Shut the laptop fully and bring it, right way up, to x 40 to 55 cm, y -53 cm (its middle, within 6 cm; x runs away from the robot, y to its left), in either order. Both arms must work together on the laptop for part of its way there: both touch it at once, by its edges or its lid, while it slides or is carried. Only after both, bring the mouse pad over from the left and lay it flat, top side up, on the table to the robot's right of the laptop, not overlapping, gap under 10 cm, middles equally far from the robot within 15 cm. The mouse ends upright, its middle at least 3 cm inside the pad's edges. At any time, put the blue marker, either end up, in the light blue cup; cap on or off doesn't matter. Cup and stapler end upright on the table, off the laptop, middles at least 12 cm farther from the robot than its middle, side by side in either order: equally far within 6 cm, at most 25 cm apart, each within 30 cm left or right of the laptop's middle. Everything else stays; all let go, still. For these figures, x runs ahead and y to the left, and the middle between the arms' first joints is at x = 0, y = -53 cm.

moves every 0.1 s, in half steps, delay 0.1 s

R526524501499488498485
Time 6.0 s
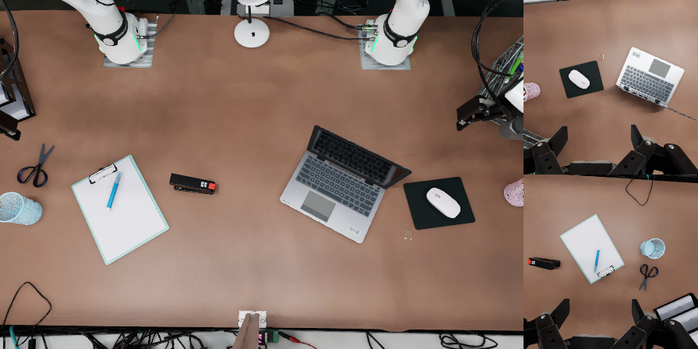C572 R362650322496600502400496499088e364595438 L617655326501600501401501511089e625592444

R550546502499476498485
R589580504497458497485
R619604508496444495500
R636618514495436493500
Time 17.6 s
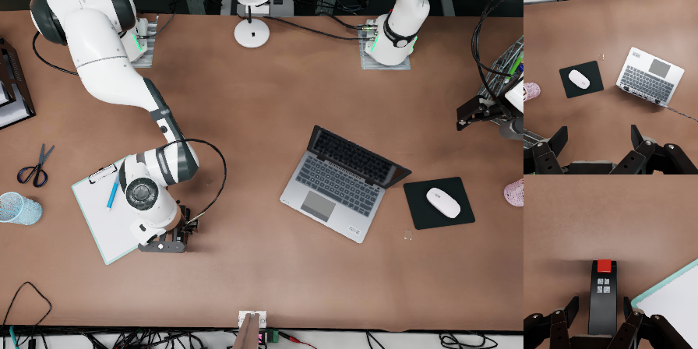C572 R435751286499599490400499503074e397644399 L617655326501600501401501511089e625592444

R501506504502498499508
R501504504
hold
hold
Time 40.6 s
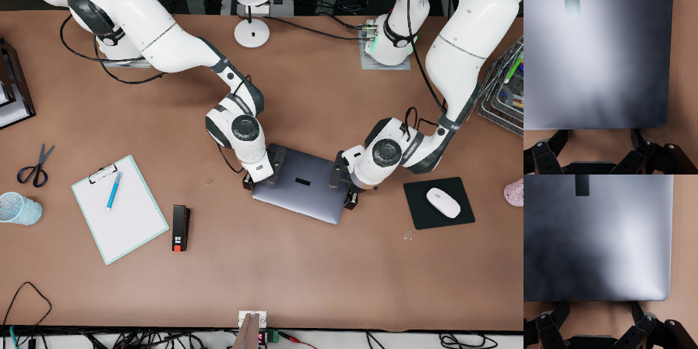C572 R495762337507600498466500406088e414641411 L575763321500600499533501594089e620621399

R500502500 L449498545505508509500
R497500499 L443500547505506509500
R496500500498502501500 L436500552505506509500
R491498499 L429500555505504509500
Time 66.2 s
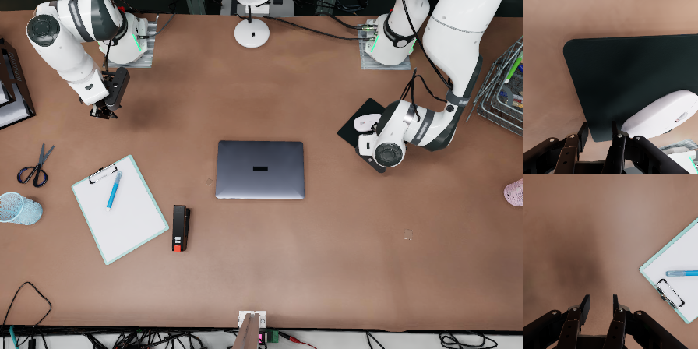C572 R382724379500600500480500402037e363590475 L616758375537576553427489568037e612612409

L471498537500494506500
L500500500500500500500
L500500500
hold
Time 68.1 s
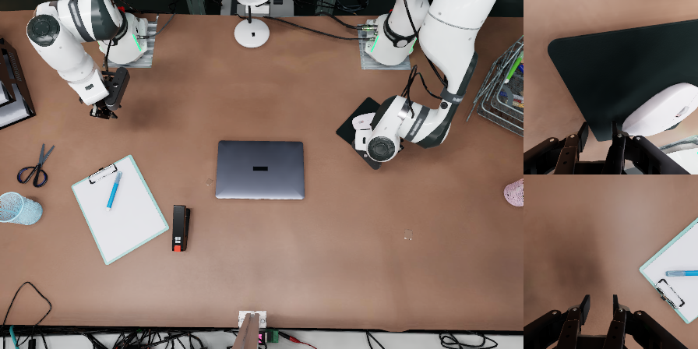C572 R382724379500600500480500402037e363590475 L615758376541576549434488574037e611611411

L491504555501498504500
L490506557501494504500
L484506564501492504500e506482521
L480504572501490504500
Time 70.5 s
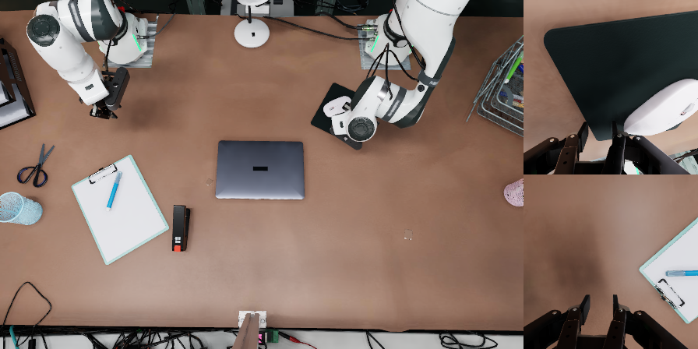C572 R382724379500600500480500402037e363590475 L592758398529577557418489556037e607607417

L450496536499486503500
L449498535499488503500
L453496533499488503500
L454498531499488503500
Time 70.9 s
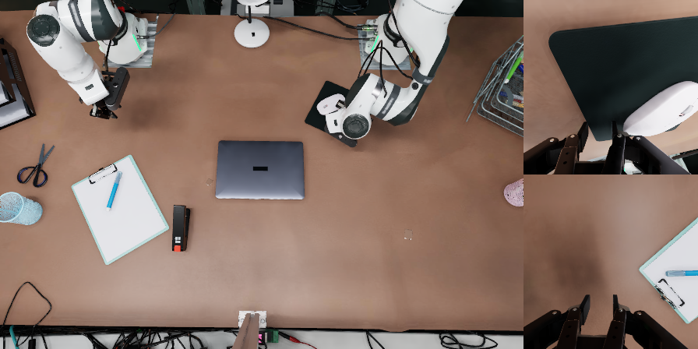C572 R382724379500600500480500402037e363590475 L586758400526577558415489552037e606607417

L459498528499490503500
L463502527501490502500
L464500524501490502500
L464502524501490502500
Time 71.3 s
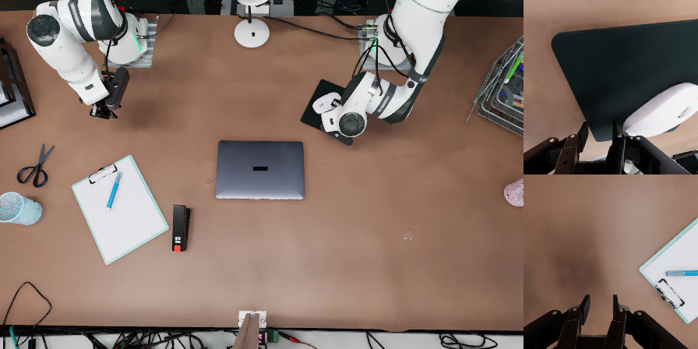C572 R382724379500600500480500402037e363590475 L582758402524577559414490549037e605607418

L464506522501492502500
L467510521501492502500
L471508520501494504500
L473508519501494504500
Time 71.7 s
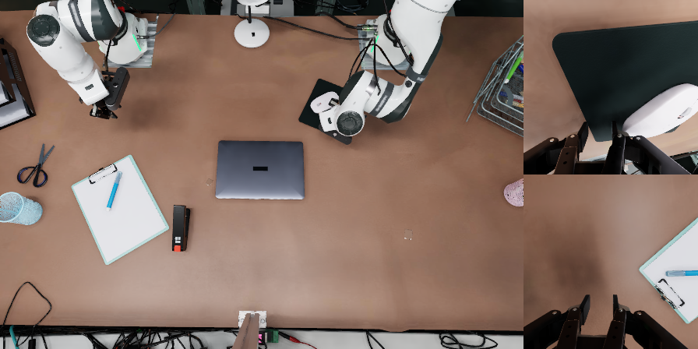C572 R382724379500600500480500402037e363590475 L580758403524577559413490548037e605607418

L475508518501494504500
L475508518501494504500
L475506518501494504500
L475504518501494504500
L500500500500500500500
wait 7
L501502502501506502500
L503508501501514504500
L499512509501514504500
L497514514501512504500
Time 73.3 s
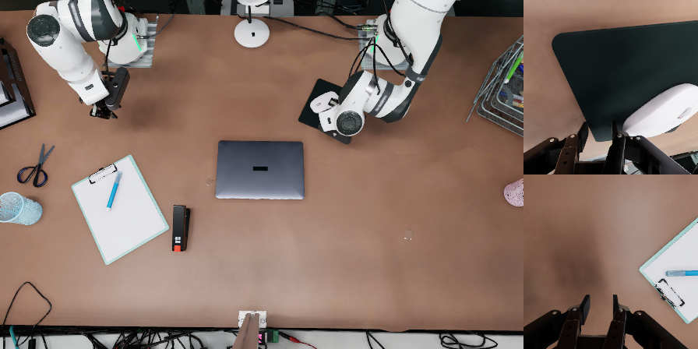C572 R382724379500600500480500402037e363590475 L580758403524577559413490549037e605607418

L491516521501506504500
L485516529
L482514532501502504500
L478512538501500504500
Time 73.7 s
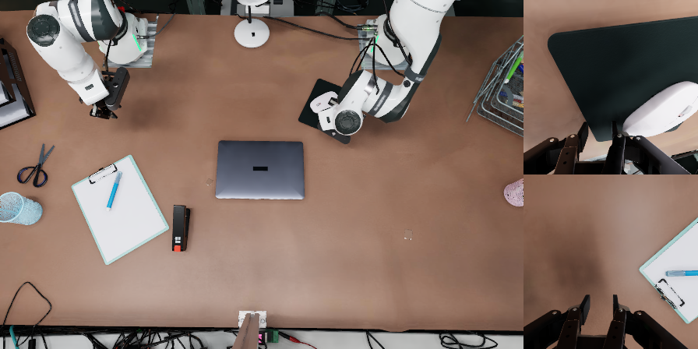C572 R382724379500600500480500402037e363590475 L580758403525577558414490550037e604607418

L477514541501498502500
L476508543501494502500
L475510546501492502500
L472508549501490502500
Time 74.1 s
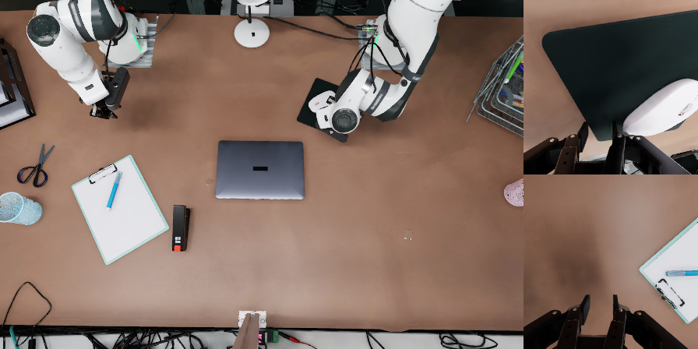C572 R382724379500600500480500402037e363590475 L579758404526577558415490551037e604607418

L465508554501486502500
L463510555501486504500
L462514551500486504500
L461516549499486503500
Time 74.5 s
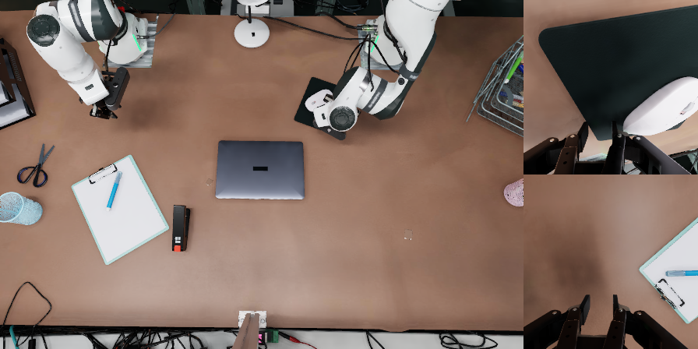C572 R382724379500600500480500402037e363590475 L575758407524577560413490548037e604607418

L457514549499484503500e490498508
L446516555499482503500
L439512558500482504500e486498509
L429512561500478504500
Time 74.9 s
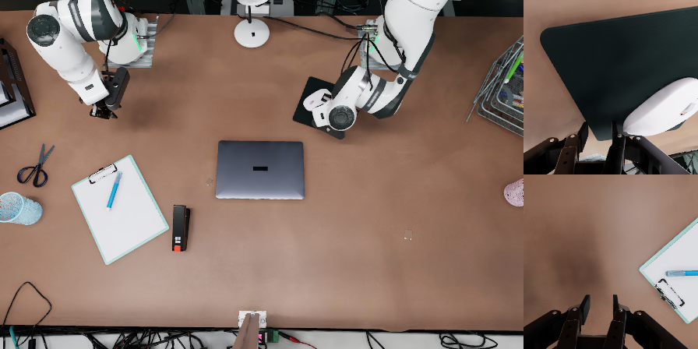C572 R382724379500600500480500402037e363590475 L573758409522577560411490545037e603607418

L437516554499482503500
L444520545499484503500
L448522537499484503500
L445526534500484504500e482512492
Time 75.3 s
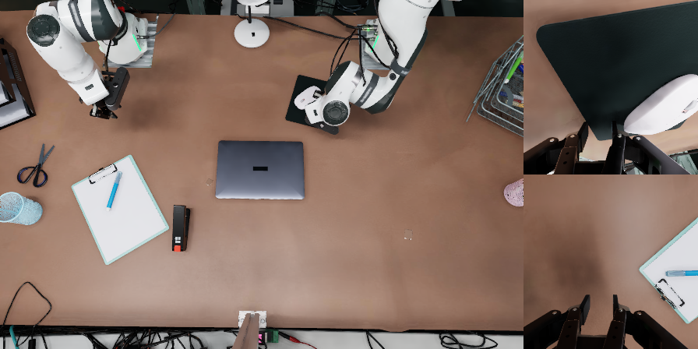C572 R382724379500600500480500402037e363590475 L566758413518577561408490539037e602607419

L434526536500482504500
L434530534501484504500
L432524530501484504500e478518487
L422524530501482504500
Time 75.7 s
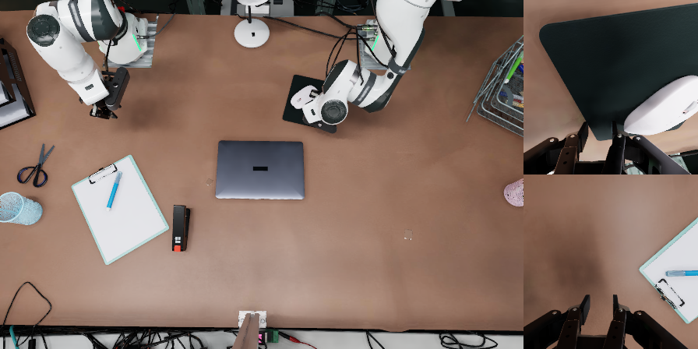C572 R382724379500600500480500402037e363590475 L562758414515577562407491535037e601607419

L415526530501482504500e473522485
L404526530501482504500
L411520525501484504500e472522487
L402520525500482504500
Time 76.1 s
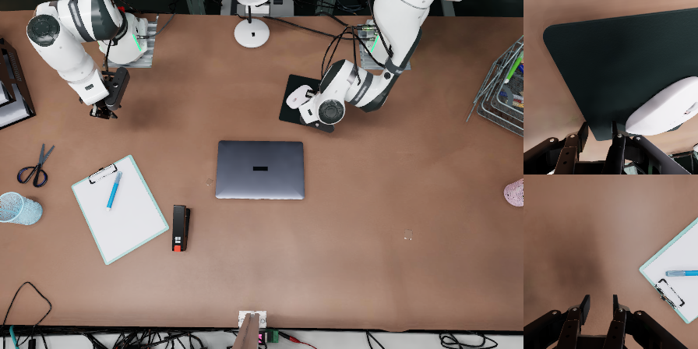C572 R382724379500600500480500402037e363590475 L558758415513577562405491531037e600608419

L394522526500482504500e466528483
L385520525500480504500
L407522521501486504500
L427522515501488504500
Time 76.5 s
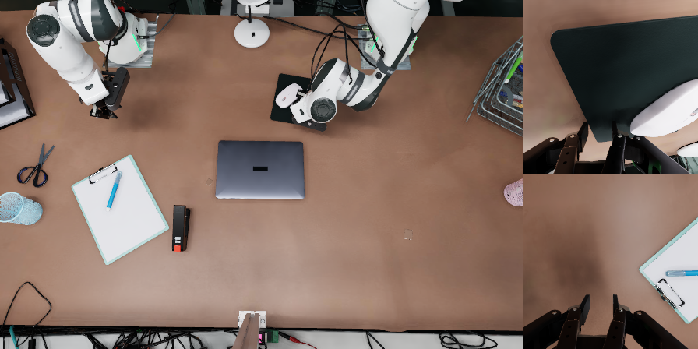C572 R382724379500600500480500402037e363590475 L549758416509578562404491526037e598609418

L438516511501488504500e478520487
L433516511501486504500
L440512510501490504500
L448516509501490504500
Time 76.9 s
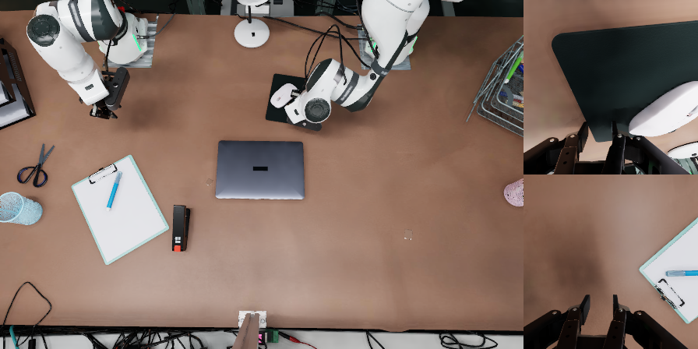C572 R382724379500600500480500402037e363590475 L544758416508578563403491523037e596610418

L450514510501490504500e483516489
L446512510501490504500
L448510509501492504500
L457510510501494504500e485514493
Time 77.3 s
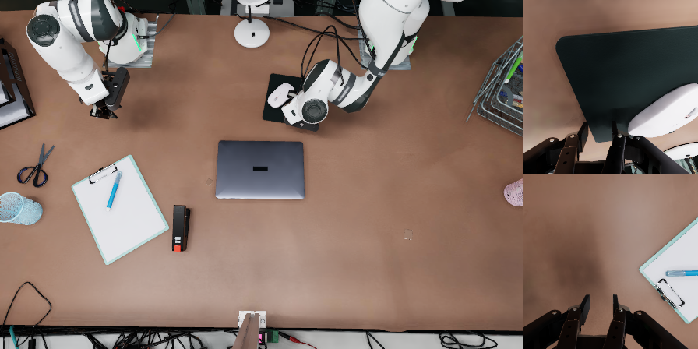C572 R382724379500600500480500402037e363590475 L541758416506577563403491522037e596611417

L459510509501494504500
L466512511501494504500
L472510511501494504500
L500500500500500500500
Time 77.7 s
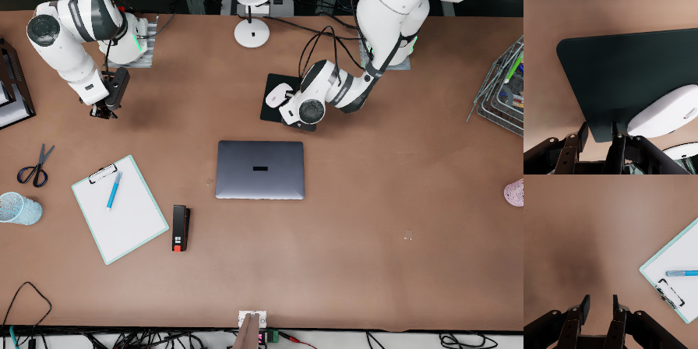C572 R382724379500600500480500402037e363590475 L539758416506577563403490521037e595612417

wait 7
L501504502501508502500
L501506502501514502500
L497510508501514502500
L492516512501512502500
L485518516501508502500
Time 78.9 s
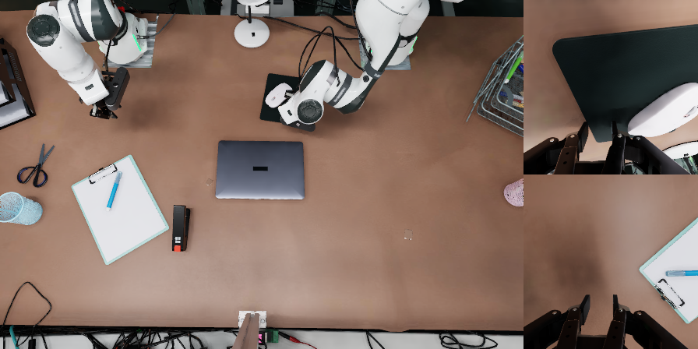C572 R382724379500600500480500402037e363590475 L539758416508577563403490524037e594612417

L479520519501504502500
L478522521
L476520522499500503500
L474514523
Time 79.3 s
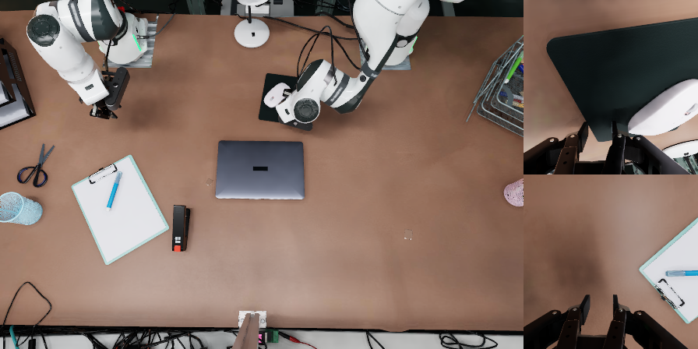C572 R382724379500600500480500402037e363590475 L537758417508577563404490525037e593613417

L473516523499496503500
L467518526501494502500
L463516527501492502500
L458514529501490502500e486510497
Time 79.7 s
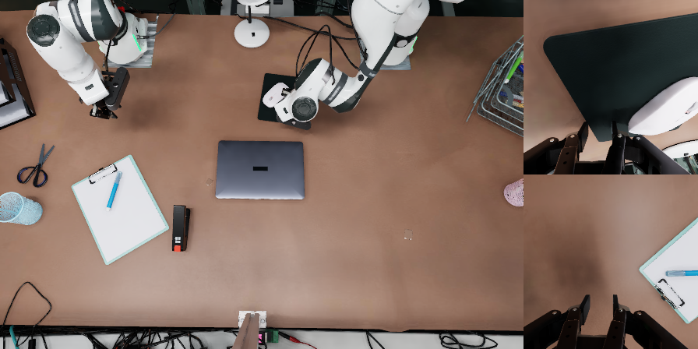C572 R382724379500600500480500402037e363590475 L536758417509577563404490526037e593613417

L449516530501488502500
L447514529501488502500
L445510525501490502500
L443502520501488504500
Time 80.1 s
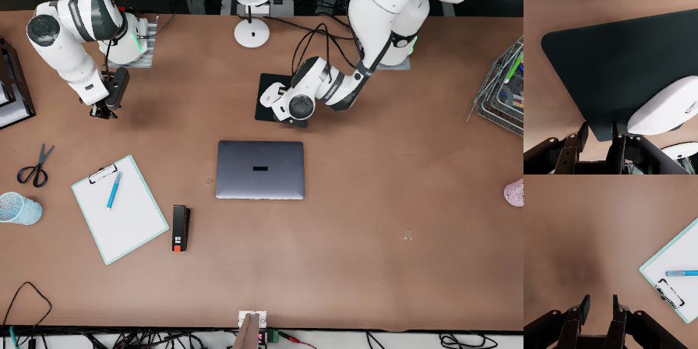C572 R382724379500600500480500402037e363590475 L533758419507577563403490523037e592613417

L443500518501488504500
L439504515501488504500
L439506513501488502500
L438510511501488502500
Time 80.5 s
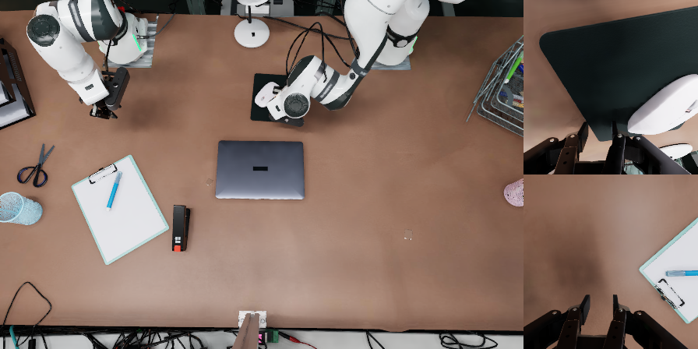C572 R382724379500600500480500402037e363590475 L527758420505578563403490520037e590614417

L435512510501488504500
L435516508501488504500
L435514508501488504500
L434514506501488504500
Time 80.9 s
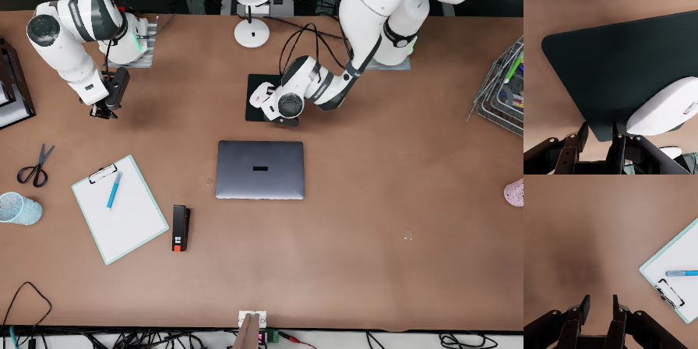C572 R382724379500600500480500402037e363590475 L522758420504578563402491517037e589616417

L433518504501488504500
L429514504501488504500e476528488
L419516501501488504500
L421512500501490504500
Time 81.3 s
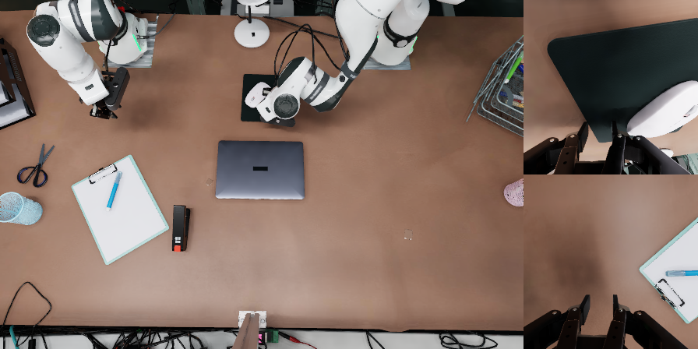C572 R382724379500600500480500402037e363590475 L517758419502578563401491514037e587618416

L428516502501490504500
L434518500501492504500
L435516499501492504500
L435514497501492504500e477532490
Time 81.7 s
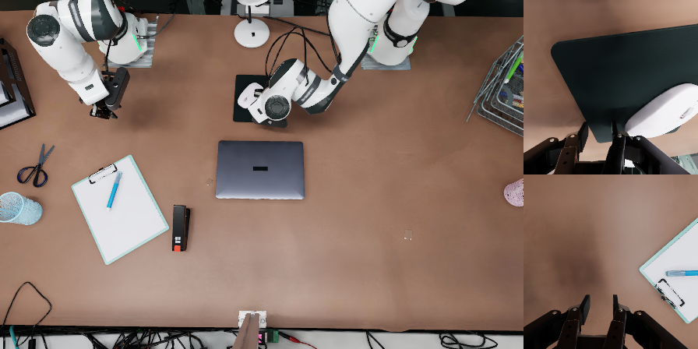C572 R382724379500600500480500402037e363590475 L510758419501578563401491512037e584620415

L425516494501492504500
L428518496501492504500
L428514496501492504500e470536490
L430512497501492504500
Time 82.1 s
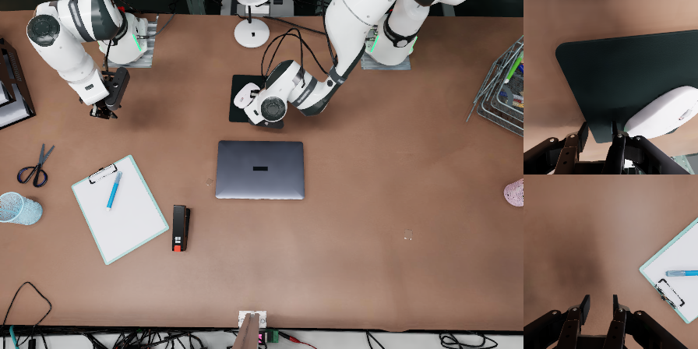C572 R382724379500600500480500402037e363590475 L506758418499578563401491511037e583622414

L437510498501494504500
L451514500
L457516499
L463520499
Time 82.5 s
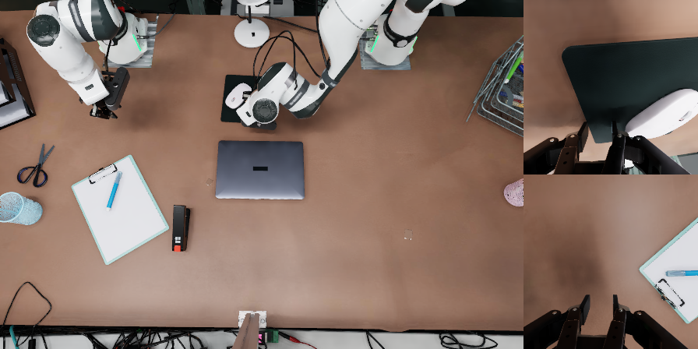C572 R382724379500600500480500402037e363590475 L499758417498577564401490509037e580626413

L465520498
L465518498
L463516499e481524496
L463516497
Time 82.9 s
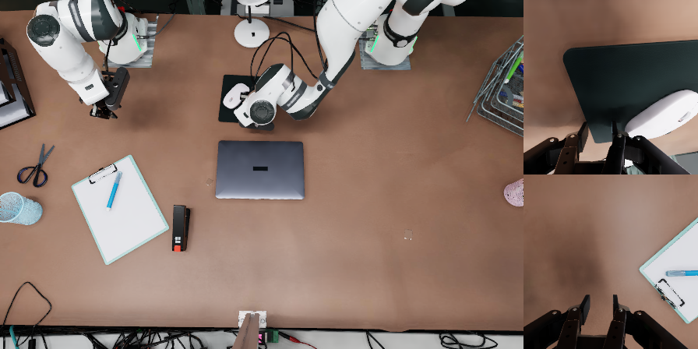C572 R382724379500600500480500402037e363590475 L497758416497577564401490509037e580627413

L468516500
L472514500e485518499
L472514500
L477516500
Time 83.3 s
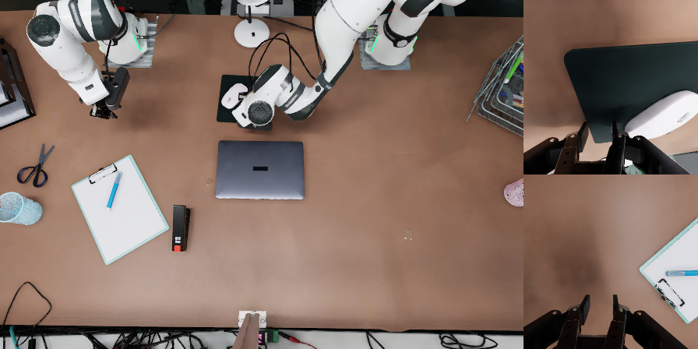C572 R382724379500600500480500402037e363590475 L495758416497577564401489508037e579628413

L500500500500500500500
L500500500
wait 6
L501504502498510501500
L501508504498522501500
L497510508498520501500
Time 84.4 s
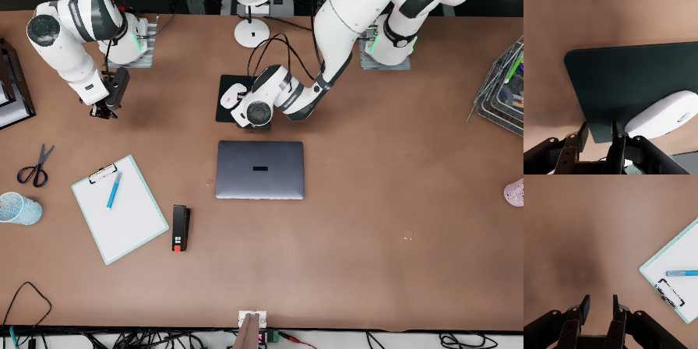C572 R382724379500600500480500402037e363590475 L495758416498577564401489509037e578628413

L491514510498516501500
L483516511498510501500
L479518512498506501500
L476514511
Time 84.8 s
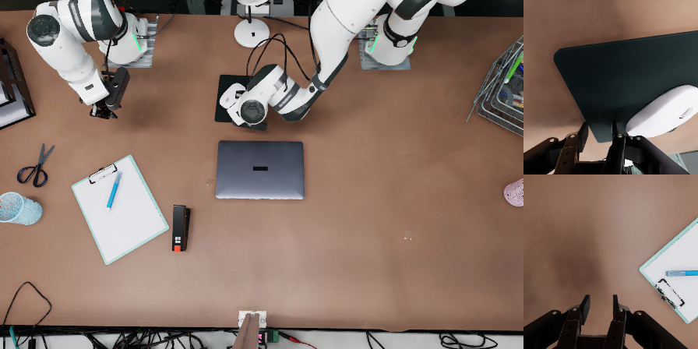C572 R382724379500600500480500402037e363590475 L494758417501577564402489515037e577630413

L476508511e485512506
L471510513496502501500
L471512513
L473514513
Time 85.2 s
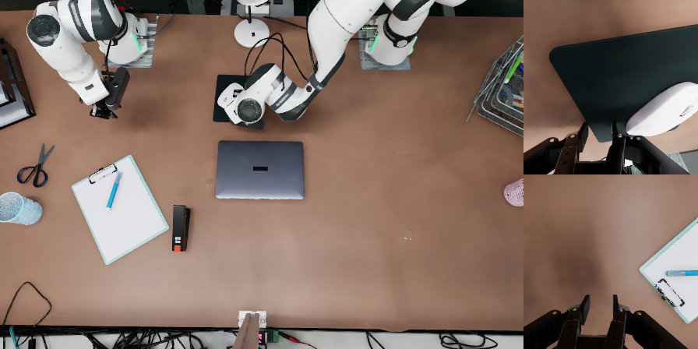C572 R382724379500600500480500402037e363590475 L492758418501577564402489516037e576631414

L472512511496496500500
L468510510496496500500e485512506
L459510511494494500500
L455510511494494500500
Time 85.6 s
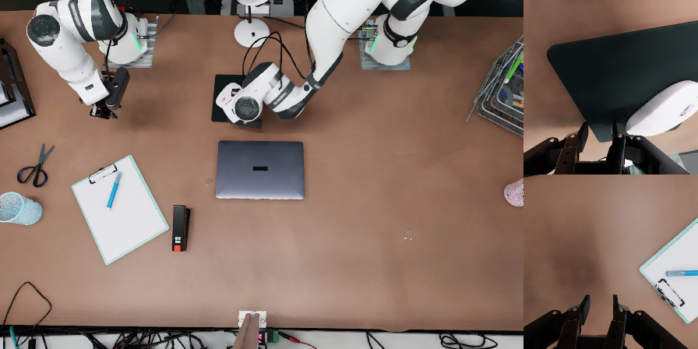C572 R382724379500600500480500402037e363590475 L490758419501577563402489515037e575631414

L454508509494494500500
L451502506494492500500e482512509
L442504505492492501500
L440502506493492503500
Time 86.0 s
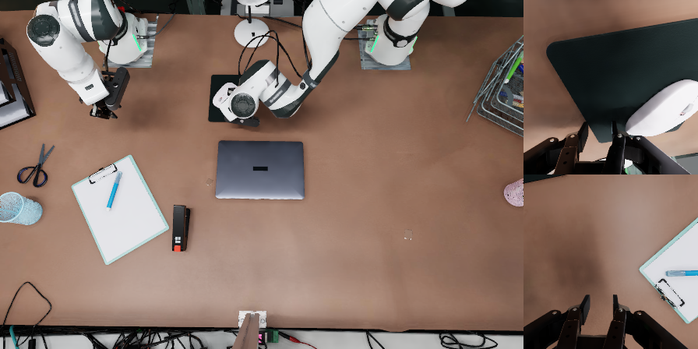C572 R382724379500600500480500402037e363590475 L486758420500578562401490513037e573632415

L442506505493492503500
L445508502492492501500
L446512499492492501500
L446512499492492501500
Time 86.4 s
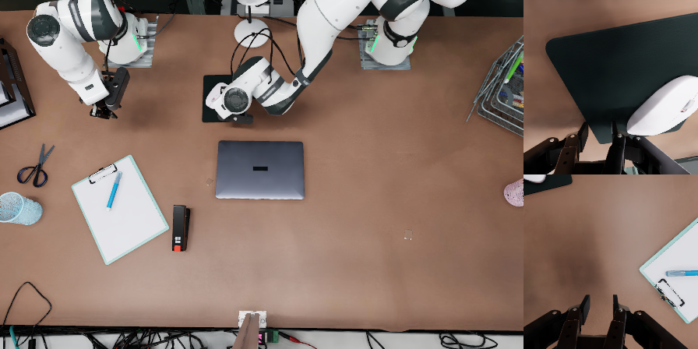C572 R382724379500600500480500402037e363590475 L479758421498580560401489510037e571634416

L445510497490492502500
L445512497490492502500
L447516495490492502500
L447518495490494502500
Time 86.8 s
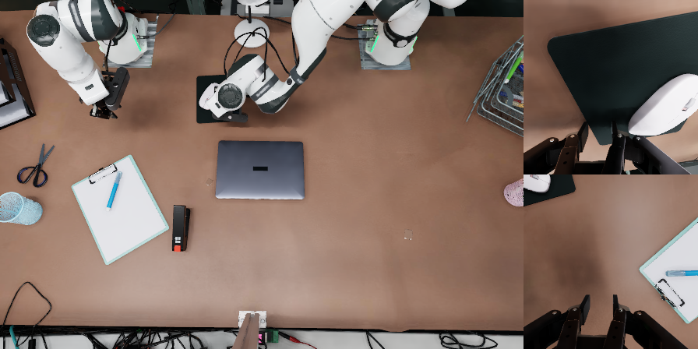C572 R382724379500600500480500402037e363590475 L473758421496582558401489507037e569635418

L446522493490494502500e475530512
L436520490487492501500
L437518492485492501500e470532516
L432514490485492501500
